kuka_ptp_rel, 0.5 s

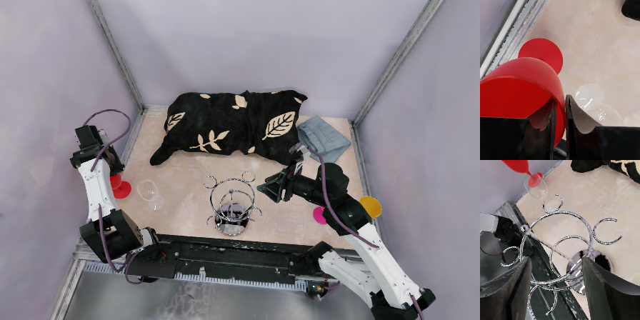R joints 36 44 57 -27 -27 19, 163 -86 345, 43 88 -20, 76 -47 -45, 49. L joints 33 72 70 -56 1 -2, 242 457 206, 45 28 -85, 55 -83 1, 6. Camera -179 -30 1000, 54 3 -84, 8 -100 1

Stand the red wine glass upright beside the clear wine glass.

R: PTP_REL {A1 15.01, A2 1.10, A3 2.05, A4 -4.22, A5 13.81, A6 -9.34}
R: GRIP(48.5)
L: PTP_REL {A1 -0.43, A2 -0.51, A3 -9.15, A4 8.15, A5 0.33, A6 -0.24}
L: GRIP(0.0)
